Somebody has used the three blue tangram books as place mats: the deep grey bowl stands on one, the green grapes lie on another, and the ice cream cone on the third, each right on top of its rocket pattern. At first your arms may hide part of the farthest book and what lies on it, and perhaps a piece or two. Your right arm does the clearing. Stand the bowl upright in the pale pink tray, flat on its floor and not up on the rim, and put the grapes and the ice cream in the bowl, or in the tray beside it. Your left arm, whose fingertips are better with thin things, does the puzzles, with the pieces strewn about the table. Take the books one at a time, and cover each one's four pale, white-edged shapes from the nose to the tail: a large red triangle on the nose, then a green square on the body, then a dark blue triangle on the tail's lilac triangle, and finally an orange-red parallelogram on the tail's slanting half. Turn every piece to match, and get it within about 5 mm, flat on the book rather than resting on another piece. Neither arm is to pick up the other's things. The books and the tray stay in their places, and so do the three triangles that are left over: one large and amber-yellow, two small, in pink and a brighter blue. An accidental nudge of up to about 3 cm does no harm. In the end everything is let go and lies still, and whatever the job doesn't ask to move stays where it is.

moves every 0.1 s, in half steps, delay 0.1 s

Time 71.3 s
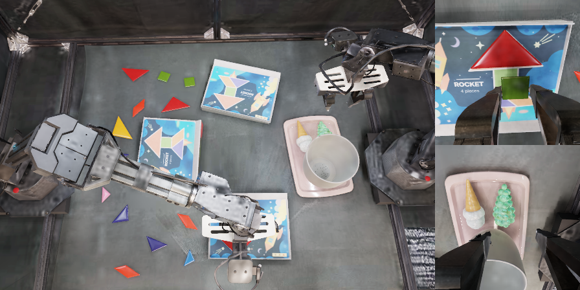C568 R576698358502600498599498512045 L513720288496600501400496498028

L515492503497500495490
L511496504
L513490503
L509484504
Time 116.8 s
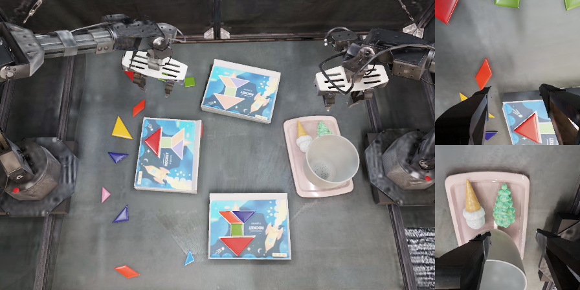C568 R576698358502600498599498512045 L462715381490599499597510480052

L513488573500510492500
L514488585500512490500
L508486568502508491500
L506506552502508491500
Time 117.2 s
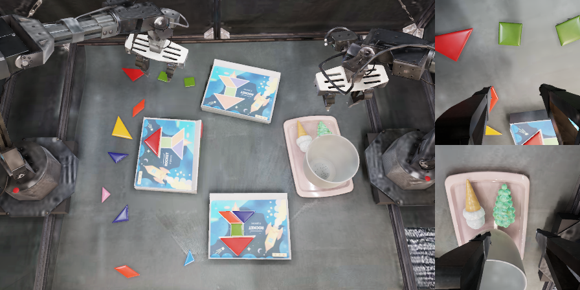C568 R576698358502600498599498512045 L463715393494600498596506474052

L509520537502508491500
L512528532502508491500
L509520531502508491500
L508514527503506493500
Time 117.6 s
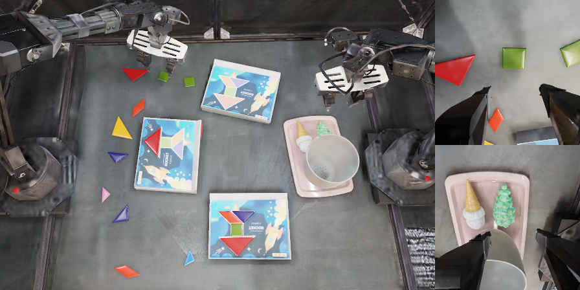C568 R576698358502600498599498512045 L463721396496600498595503470052

L508502519503504493500
L509500512503502495500
L509500510
L506504507
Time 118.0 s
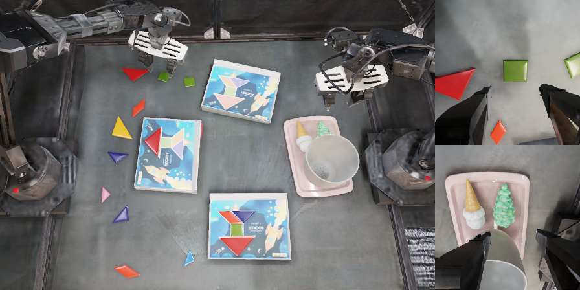C568 R576698358502600498599498512045 L464725399497600498595502468052

L506504507
L505504505
L503504503
hold
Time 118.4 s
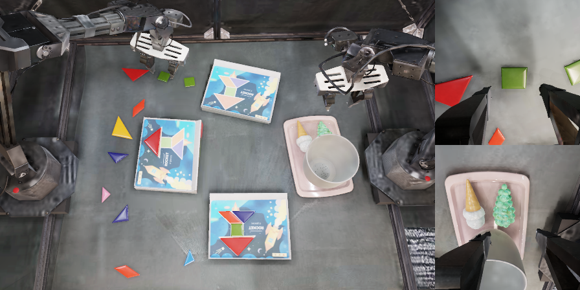C568 R576698358502600498599498512045 L465727399498600499595501468052

L500496500
L500492502
L500492502
L500492502
L500490502
L500490502
L500492502
L500492502
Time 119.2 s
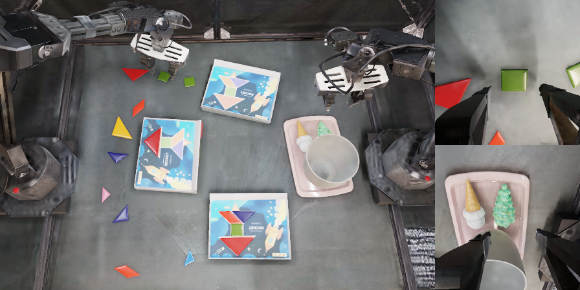C568 R576698358502600498599498512045 L465728399498600498595501468052

L500492502
L500492502
L500492500
L500496500
hold
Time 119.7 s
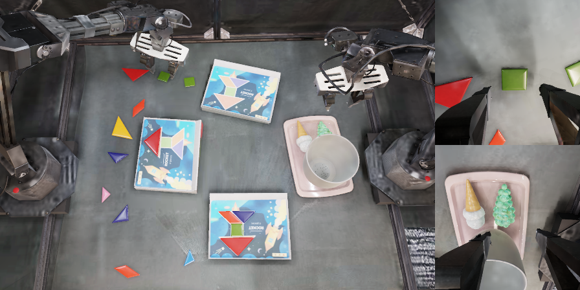C568 R576698358502600498599498512045 L465727399499600499595501468052

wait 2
L500506502500504498500
L497514503500508500500
L499518502
L498522499
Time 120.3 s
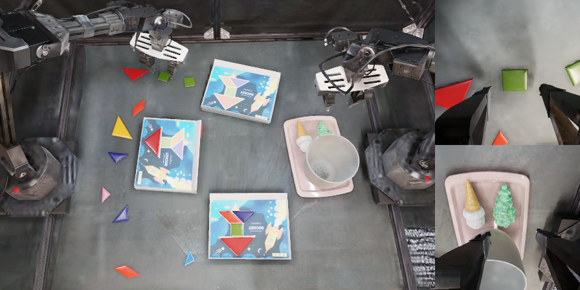C568 R576698358502600498599498512045 L464727400500600500594500465052

L498524499
L498526499
L498526499
L497524497
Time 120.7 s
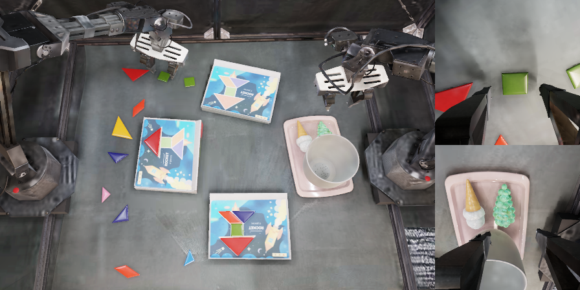C568 R576698358502600498599498512045 L465729400500600500594500465052

L497520497
L495520497
L497516497497500503492
L497516497497500503492
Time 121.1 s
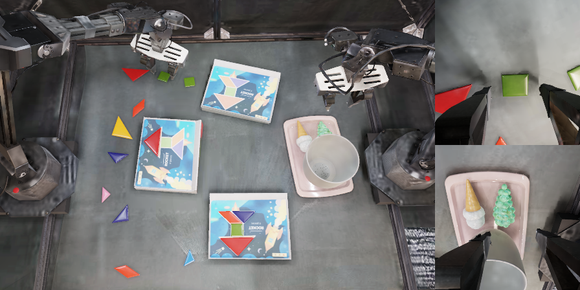C568 R576698358502600498599498512045 L464730400500600500594500465049

L497512497498500500484
L500506500500500500484
L500504500500498500484
L498502500500500500484
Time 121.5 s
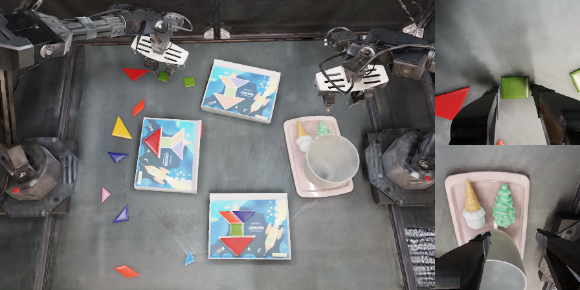C568 R576698358502600498599498512045 L465731400500600499594500465031

L498504500500500502484
L498502500500500500484
L498502500500500500492
L498502499498500500492
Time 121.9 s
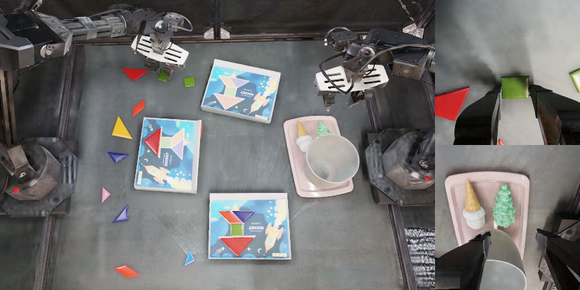C568 R576698358502600498599498512045 L465731400500600499594500465029

L498498500500500500492
L500492502
L500472502
L500450502
L506426501501516498490
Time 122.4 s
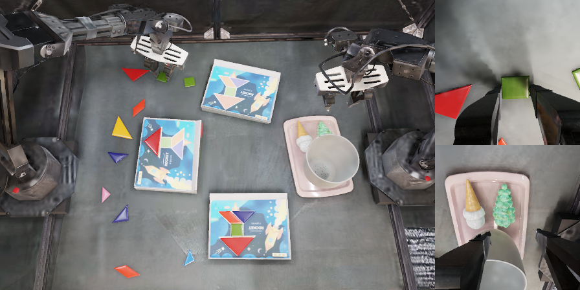C568 R576698358502600498599498512045 L463730399497600497593502465029

L513408503503532495490
L518410479505540495490
L519420457504542493490
L523444433504546493490
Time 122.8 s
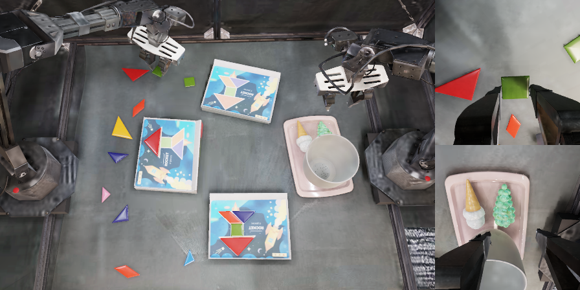C568 R576698358502600498599498512045 L463719397497600498584501446028

L522466417501548496490
L521478413501546496490
L521482413503546495490
L521482415503546495490
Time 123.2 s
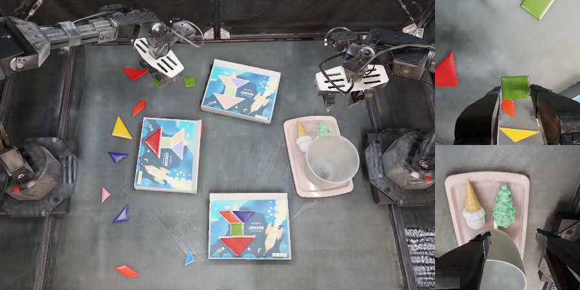C568 R576698358502600498599498512045 L464717385497600498569501427028

L519484415501546496490
L519486413501546496490
L519486413501546494490
L518488412501548494490
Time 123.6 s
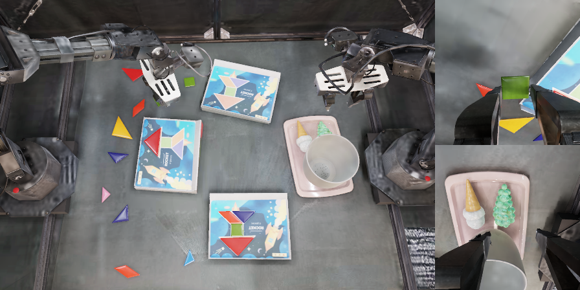C568 R576698358502600498599498512045 L466716371497600499546500411028

L516486412501546496490
L516488412501546496490
L515490416499544496490
L513492440499530496490
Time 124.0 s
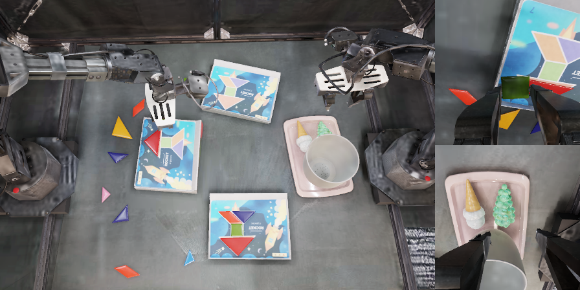C568 R576698358502600498599498512045 L468716357497600500520500402028

L511500452499526496490
L509508459499526496490
L509510461499526496490
L510508465499522496490
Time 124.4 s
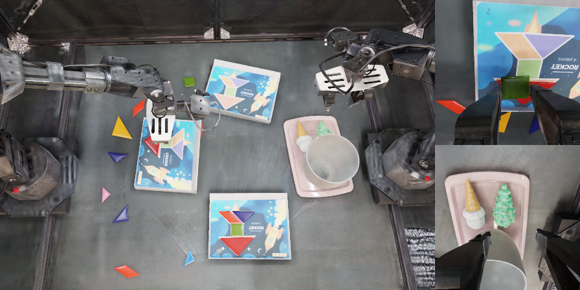C568 R576698358502600498599498512045 L468718350497600500504500400028

L509510475499512496490
L507512484500506498490
L505514486
L503518487
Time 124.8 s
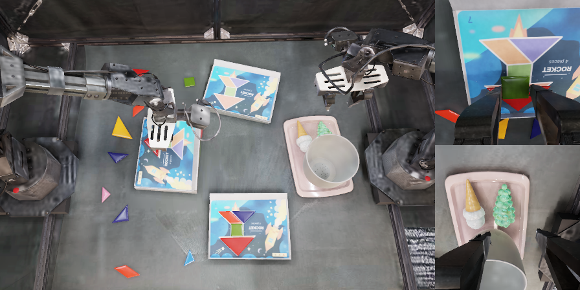C568 R576698358502600498599498512045 L469720347499600500497500400029

L505518485
L505518485
L503512487
L504506489
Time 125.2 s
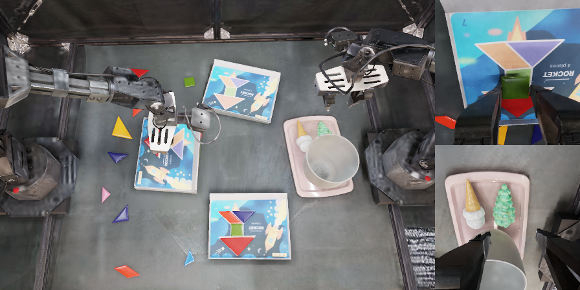C568 R576698358502600498599498512045 L469723347499600500496500400029

L504502489
L504500489
L504500489
L504500489
L504500493
L503500495
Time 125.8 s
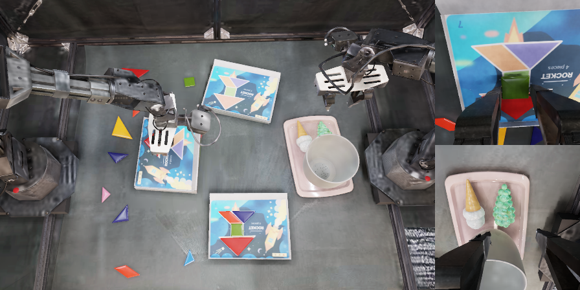C568 R576698358502600498599498512045 L469723346499600500496500400029

hold
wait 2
L500502500500498500490
L499504502500496500490
L499506502
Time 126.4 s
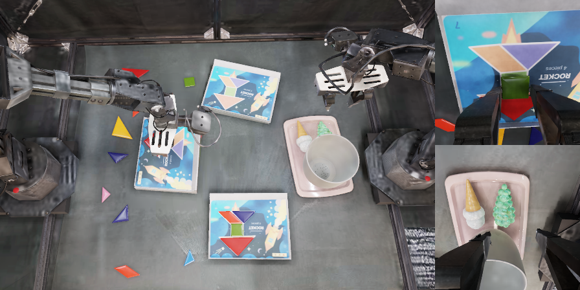C568 R576698358502600498599498512045 L469723346499600500497500400029

L499508502
L497508503
L496506501
L496502501
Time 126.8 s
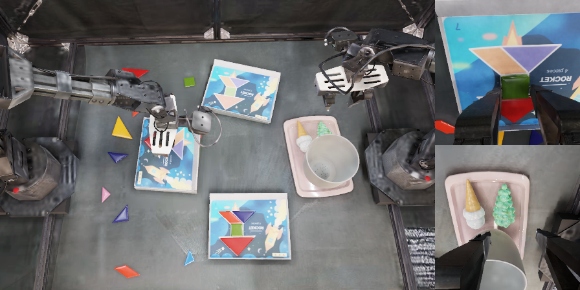C568 R576698358502600498599498512045 L470724346499600500497500400029

L496502501
L497502503
L497502503
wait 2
L499500502500500500514
L499500502500500500507
hold
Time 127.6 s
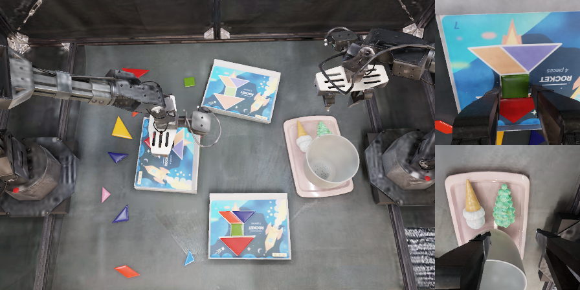C568 R576698358502600498599498512045 L469724345499600500497500400034

hold
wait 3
L502494500
L502490501
L500470500
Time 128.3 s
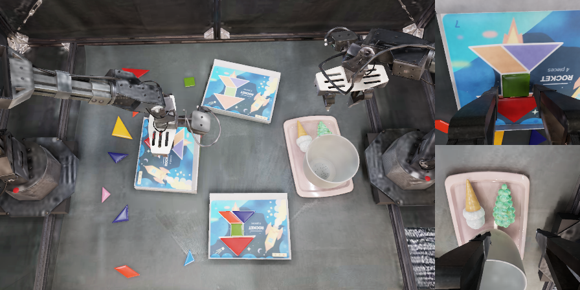C568 R576698358502600498599498512045 L469724346498600500497500400035

L498450499
L477442491501502496508
L456446486501504494508
L455464484499506496505
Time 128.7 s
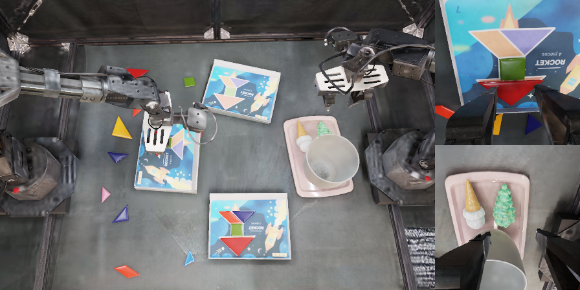C568 R576698358502600498599498512045 L465718345498600500497500400040

L445480482500506498510
L434492480500506498509
L434496480500506500505
L431500479500506500500
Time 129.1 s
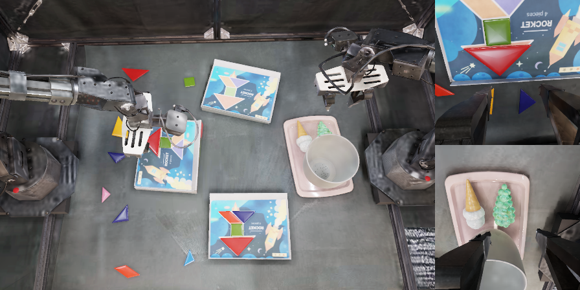C568 R576698358502600498599498512045 L455715342498600499494499400051

L427502478501506498500
L433504479501506498500
L451520483500508498500
L464536488500508500500
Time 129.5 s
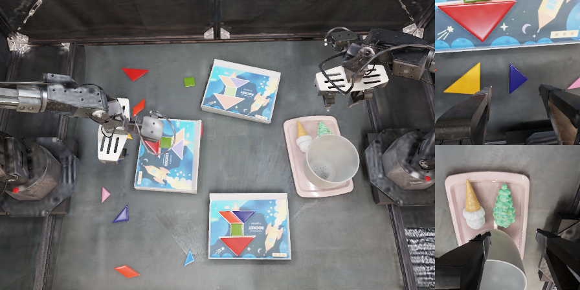C568 R576698358502600498599498512045 L443716338499600500492500400051

L475540489500506500500
L479534490
L486526493
L493524496
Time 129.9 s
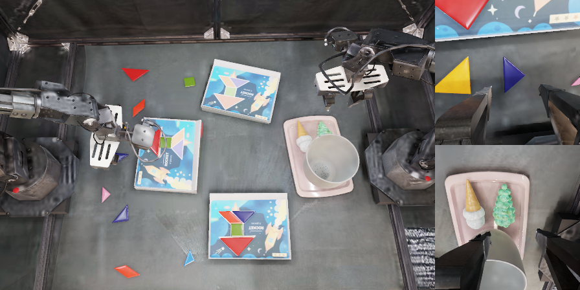C568 R576698358502600498599498512045 L438721337500600500490500400051

L497522497
L497522497
L497522497
L498522499
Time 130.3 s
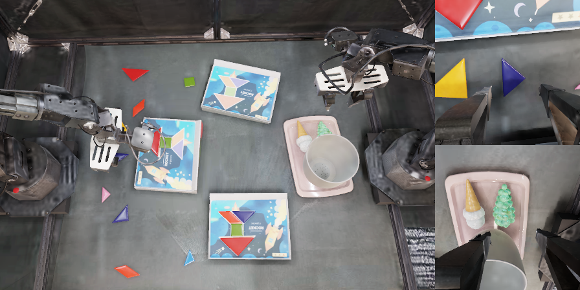C568 R576698358502600498599498512045 L438725337500600500490500401051

L497522497
L497516497
L498510499
L498506499
